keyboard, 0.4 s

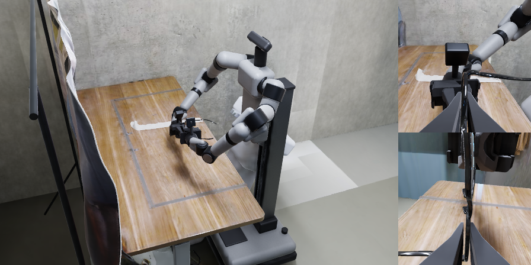R -71 1119 1589, 41 1 -91, -91 -5 -41, 6. L -61 1041 1567, -25 0 97, 97 0 25, 6. Camera 1252, 0 56 83, 100 0 0

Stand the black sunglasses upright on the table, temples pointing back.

R> a2 r1 x6 L> z23
